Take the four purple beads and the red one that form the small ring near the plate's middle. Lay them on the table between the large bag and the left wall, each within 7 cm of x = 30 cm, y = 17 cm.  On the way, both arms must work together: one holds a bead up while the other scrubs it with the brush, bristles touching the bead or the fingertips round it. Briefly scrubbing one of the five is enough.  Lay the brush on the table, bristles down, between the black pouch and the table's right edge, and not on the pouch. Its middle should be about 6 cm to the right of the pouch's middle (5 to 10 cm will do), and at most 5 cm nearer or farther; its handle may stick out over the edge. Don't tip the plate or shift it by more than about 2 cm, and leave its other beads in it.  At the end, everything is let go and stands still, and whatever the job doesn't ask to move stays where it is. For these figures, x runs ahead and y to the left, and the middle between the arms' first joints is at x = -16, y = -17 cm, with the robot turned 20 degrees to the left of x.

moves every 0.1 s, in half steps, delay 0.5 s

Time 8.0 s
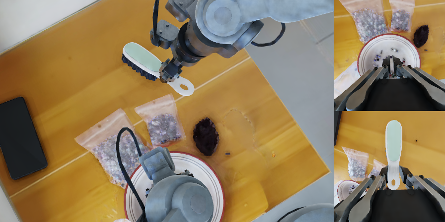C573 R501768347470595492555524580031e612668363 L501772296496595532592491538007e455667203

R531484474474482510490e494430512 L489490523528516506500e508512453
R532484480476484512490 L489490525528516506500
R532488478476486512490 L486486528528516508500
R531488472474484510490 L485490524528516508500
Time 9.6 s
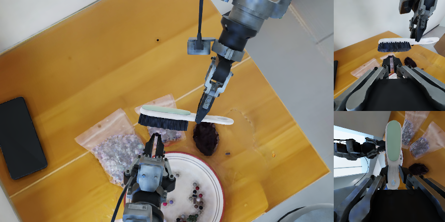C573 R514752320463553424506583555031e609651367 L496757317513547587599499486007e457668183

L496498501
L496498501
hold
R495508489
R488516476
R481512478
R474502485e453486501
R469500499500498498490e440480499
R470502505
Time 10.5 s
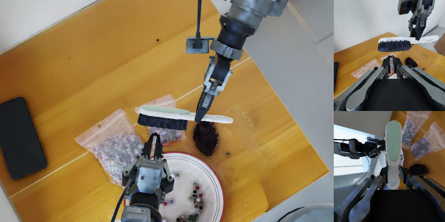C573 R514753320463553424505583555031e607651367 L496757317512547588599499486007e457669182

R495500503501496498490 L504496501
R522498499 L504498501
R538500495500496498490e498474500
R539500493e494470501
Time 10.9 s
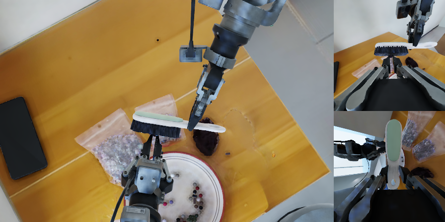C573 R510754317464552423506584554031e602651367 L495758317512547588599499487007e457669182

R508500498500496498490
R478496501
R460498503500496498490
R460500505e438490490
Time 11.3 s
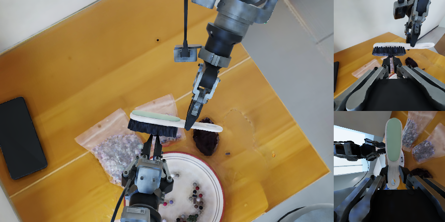C573 R512755317466553422505584555031e598649367 L496757317512546588599499487007e457669182

R486500503501498498490e455480492
R517502502
R524500498
R514498497
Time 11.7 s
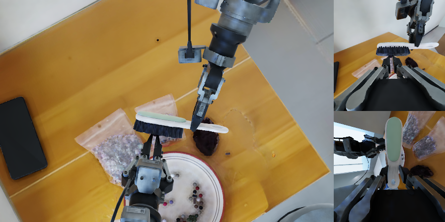C573 R509754317468553421505584554031e593645366 L495757317512547588599499487007e457669182

R510498500500498500490e481482496
R510498500e474478494
R512500499
R512498499
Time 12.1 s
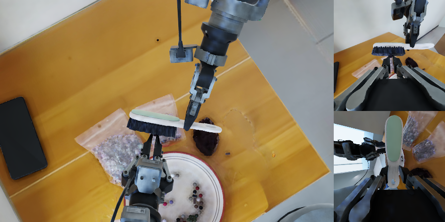C573 R510755317470554421506583555031e588643365 L495757317512546588599499487007e457669182

R512496497500498500490
R512496499e487486495
R506496501e485488495
R502498500
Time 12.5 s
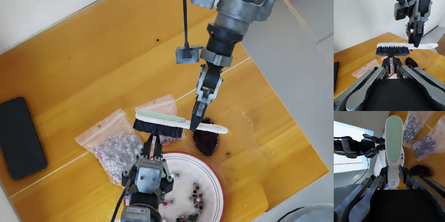C573 R513755317471554421505583555031e587641365 L496757317512546588599499487007e457669182

R496498499
R496498499
R496498499
hold
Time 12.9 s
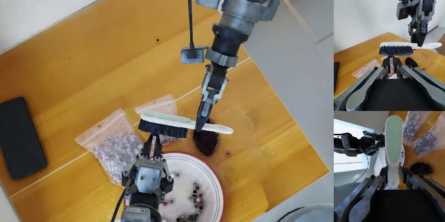C573 R515755317471554421505583555031e586639365 L496757317512547588599499487007e457669182

hold
hold
hold
R503498512503502497490 L488502503496494499500
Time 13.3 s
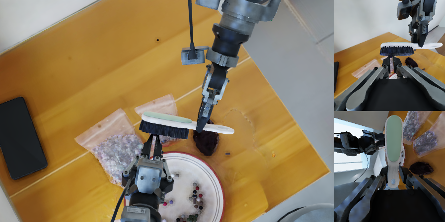C573 R515755317471554421505583555031e586638365 L495757317512547587599499487007e457669182

R507498521505504497490 L478504503493488497500
R520502524517512492490 L459506508490480494500
R534510523525518486490e539434499 L445512511486472491500
R543502507527518483490e540424495 L437512511484468491500
R546506502529518483490 L437510511484468493500
R546506495527518485490 L435510505484468493500
R546508494527518485490 L436508500484470491500
R543510492527518483490 L435506493484468491500e502510501
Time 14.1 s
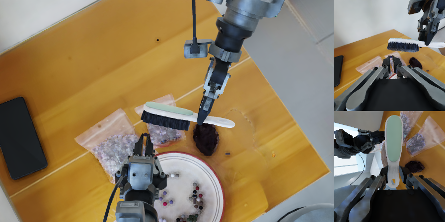C573 R517756322469565431515576564031e590632365 L487760317502553585600494502007e457669183

R543510492527518483490 L432502489484468493500e504512501
R543514490527518485490 L438504479484468491500
R540520489527516485490 L438502473482468492500
R538526487527516483490 L440500471482468492500
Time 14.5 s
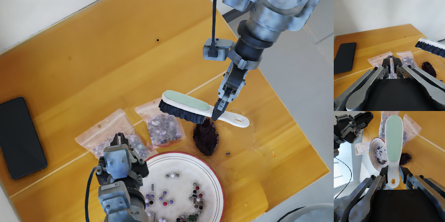C573 R525759325469582452532557576031e597620363 L475763317487564576596489526007e457670185

R533528490527518483490 L440498473484468493500
R528534487527516483490e460530505 L444512472484468493500e505516511
R524538486527516483490e455550510 L448524471484468493500e506524517
R514542482525516484490 L457544475484466491500
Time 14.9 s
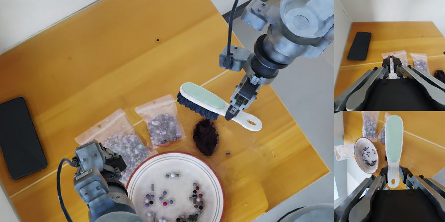C573 R533763327473593476549535580031e598614361 L462765312475575561586489549007e457671186

R508540482524514486490 L465550481484468491500
R505528485514508491490e476560510 L480534492488480494500
R505524487e521558520 L487530495491484496500
R501526496 L491534496491484496500
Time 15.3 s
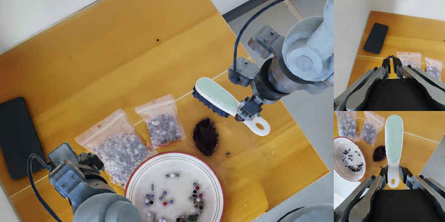C573 R539769329483598501563510577031e590617361 L450767306466583545572492569007e457673189

R502526500 L493534497491484496500
R500520502e521534510 L491528496493486497500
R500514500e527532512 L493518497496492499500
R502508500498502500508 L495516495
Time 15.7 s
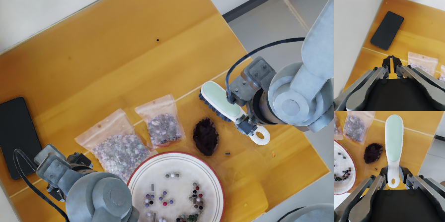C573 R540776326490599513568497573031e582628362 L446775303464588530558496582007e459677196

L497516497498496499500
L497516497e507516503
Re520516506 L500516498e507516503
Re524518507 L498516499
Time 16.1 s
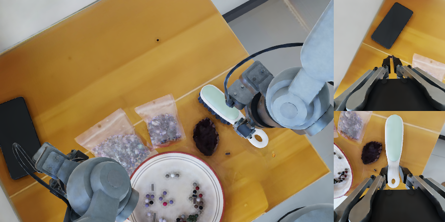C573 R540779326490599513568497573031e584633364 L445780303463590524551498586007e460680200

L500514498498498499500
R500500500500500500517 L500508498498498500514
R500500500500500500517 L500504498500498500510
R500500500500500500512 L500504498500500500507
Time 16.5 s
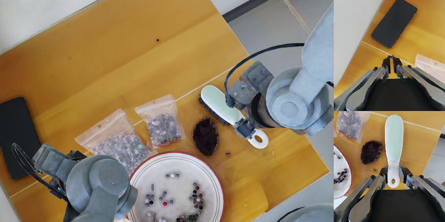C573 R540779327490599513568498573031e587635365 L444782302463590523550498587007e460682201

Re515512505
Re513512503
hold
hold
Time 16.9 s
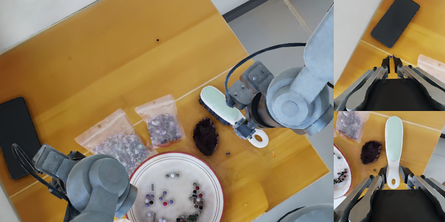C573 R540779326490599512569498573045e589637365 L444784302463590522549499587016e461683202

hold
R500490502 L502480500
R500478500 L506462499
R498452500500500500507 L522424497498494492500
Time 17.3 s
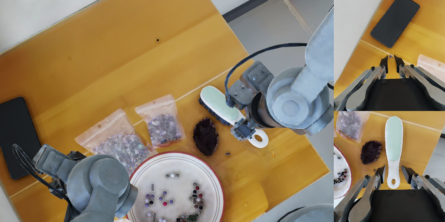C573 R540779326490599512569498573047e590638366 L444784302463590522549499587016e461682202

R498434499500500502507e554476504 L536400494494488485500
R492436502500498502505e559484505 L549414499497490486500
R493448497 L559448497499492488500
R492452502 L570472484497492486500
R494468501 L543480490498496492500
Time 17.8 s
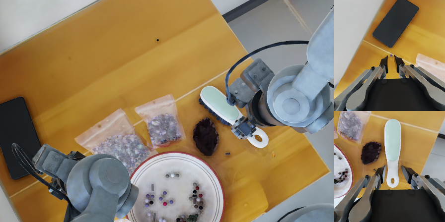C573 R540774327491599513569497572050e594635366 L448775300467593518546499589016e460680201

R496480501e527506502 L545490492498496492500
R498482500e527512502 L562498484496492491500e493482514
R497482497 L578498484497492488500e492478518
R499488496 L549496491499496494500
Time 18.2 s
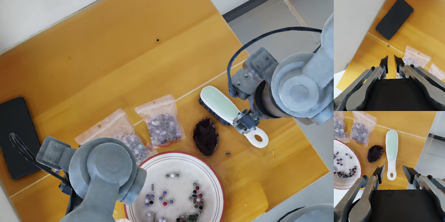C573 R540764328490599513568497573053e602632366 L459765298474596514540498592016e459677201

R500494498 L547496489496496493500
L564498483495494489500e496484517
Re515514501 L578498484497494486500e495480522
Re517516502 L549498489497496495500
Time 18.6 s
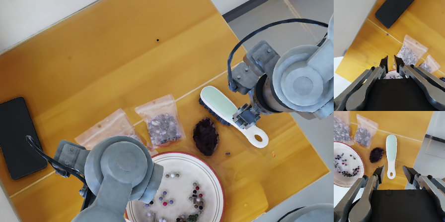C573 R539761328490599513568497573053e605632366 L469765295479597511535497594016e458676202

L549502489496496493500
L564504483495494489500
L576508480495492487500e502500518
L553504488498496492500e498488517
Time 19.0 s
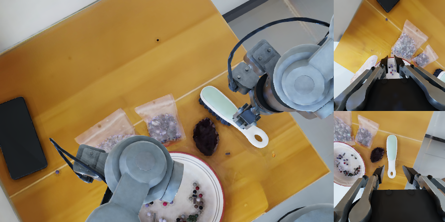C573 R539760328490599513568497573053e606632366 L482765292486599507529497596016e458674205

L535518490499496494500
Re513514501 L533532490496494493500
Re513514501 L534538488496494491500
L529532491496496493500
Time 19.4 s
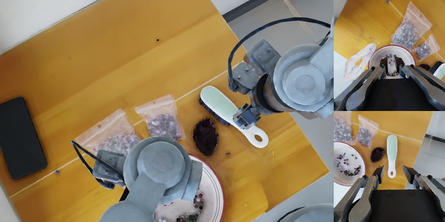C573 R539760328490599513568498573053e608634367 L494766289493600504524498597016e458675207

L521526493497496495500
L516516496
L509514496
L508514498
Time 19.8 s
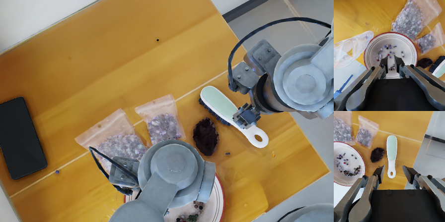C573 R539760328490599513568498573053e608635367 L499770287497600503521498598016e459676209

Re513512501 L506516499
Re513514501 L504514499
L504514499
L504514499
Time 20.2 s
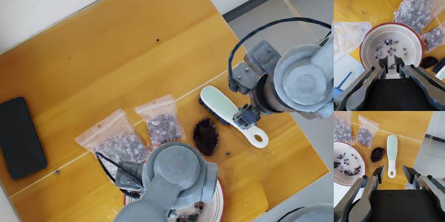C573 R539760328490599513568498573053e609636367 L502775286500600501519499598016e460679209

L504512499
L502506500
hold
hold
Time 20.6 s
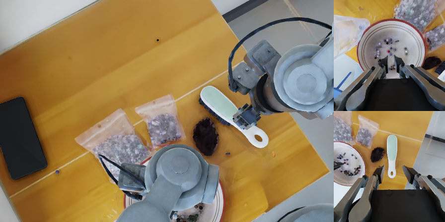C573 R539760328490599513568498573053e610637367 L503777286500600501519499598016e460680210

hold
hold
hold
L500508500
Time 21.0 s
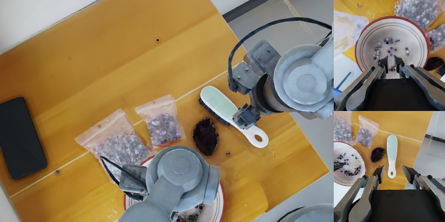C573 R539760328490599513568498573053e610637367 L503779286500600501519499598016e461681210

L500514500
L500516498
L500516498
L500516500
L502516500
L500510500500500500493
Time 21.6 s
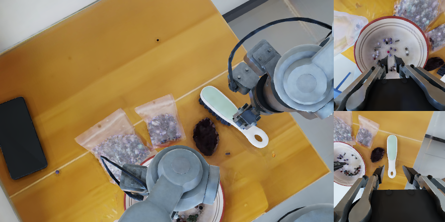C573 R539760328490599513568498573053e610637367 L503780286500600501519499598016e461681210

L500504498500500500493
L500500498500500500492
hold
hold
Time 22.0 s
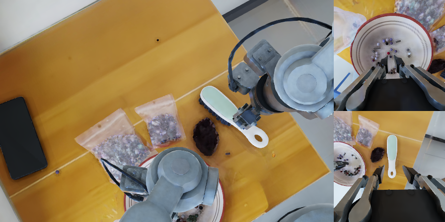C573 R539760328490599513568498573053e610637367 L503783286500600501519499598016e461682210

hold
hold
L500500500500500500505
L498484500
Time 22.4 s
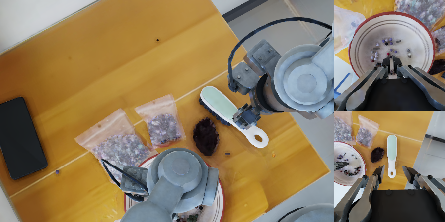C573 R539760328490599513568498573053e610637367 L503783286500600501519499598007e462682210

L496468501
L481434506503504505500
L468410512505510513500
L451422520508512515500
L441448522507510513500
L436464517505506511500
L433478520505508511500
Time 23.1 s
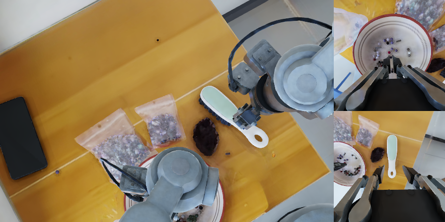C573 R539760328490599513568498573053e610637367 L501775286497600501521499598007e460678209

L427490521505508513500e489466496
L424498518505506513500e489466496
L423498514503508514500
L421498512503508512500
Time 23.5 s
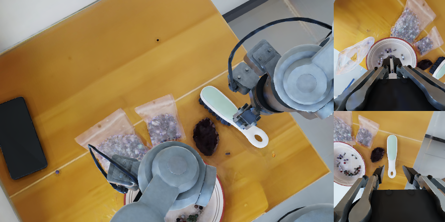C573 R539760328490599513568498573053e610637367 L490765290489599506529497596007e457671208

L423498512505506511500
L422500508505506511500
L423502505503508512500
L423500503503506514500
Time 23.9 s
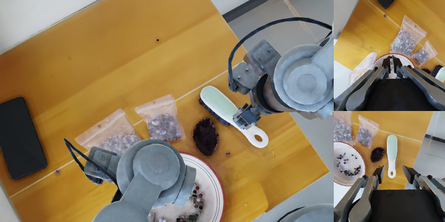C573 R539760328490599513568498573053e610637367 L477764293482598510534497594007e455666206

L427514503505506513500
L433530501505508511500
L438538498502506510500
L458546497500504508500
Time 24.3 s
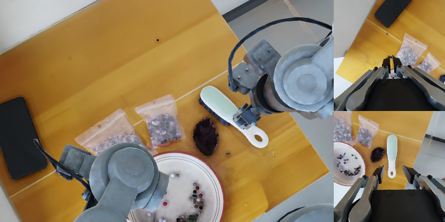C573 R539760328490599513568498573053e610637367 L462765295475596514541497591007e454664203

L475548498502504508500
L487546499501504506500
L491538498
L492528502500502502500
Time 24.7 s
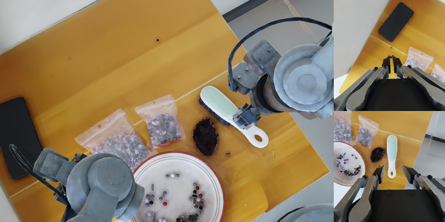C573 R539760328490599513568498573053e610637367 L448770296467592520546498589007e454664201

L492520502
L496518501
L497516503
L499516502
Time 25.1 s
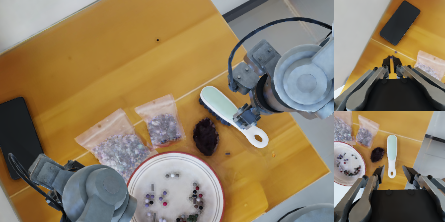C573 R539760328490599513568498573053e610637367 L445778296464591521548499587007e455667201

L496514501e504516499
L498514500e506516499
L499512502
L497506503500500502514
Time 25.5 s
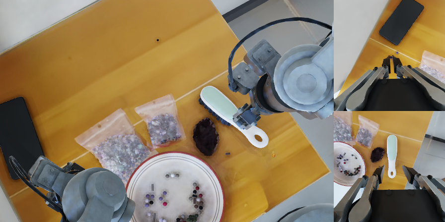C573 R539760328490599513568498573053e610637367 L444781296464591522549499587007e456669202

L499500504500500502510
L503500503500500500507
hold
hold
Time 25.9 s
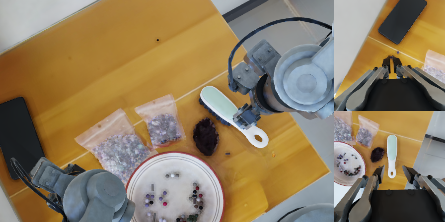C573 R539760328490599513568498573053e610637367 L443784296464591521549499587007e456671202

hold
hold
hold
L502482500
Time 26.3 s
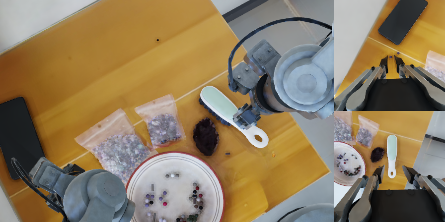C573 R539760328490599513568498573053e610637367 L443784296463590522549499587016e456671202

L504462499
L519426502496502493500
L531400501493504487500
L544414512495506489500e493476489
L558446511495506489500e498494500
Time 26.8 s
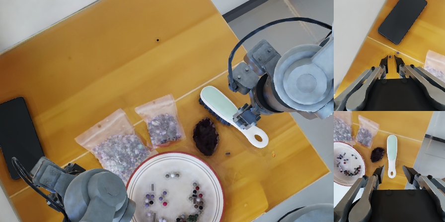C573 R539760328490599513568498573053e610637367 L444783296463591521549499587016e456670202

L573470506495504487500
L543480507499502494500
L543488507499504494500
L559496499494504491500
